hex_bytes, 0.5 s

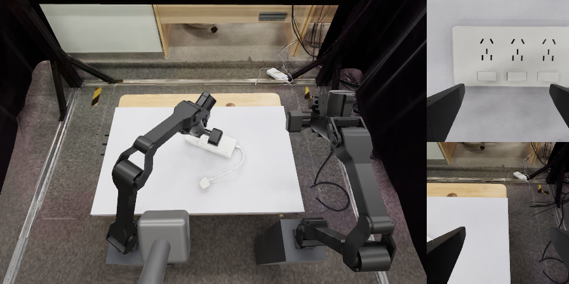R 314 637 447, -2 66 75, 100 -1 3, 86. L -51 826 476, 8 97 22, 92 1 -39, 86. Camera 908, 0 88 48, 100 0 0

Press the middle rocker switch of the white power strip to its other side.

8008008008008008000008078238C28008087FFAE2
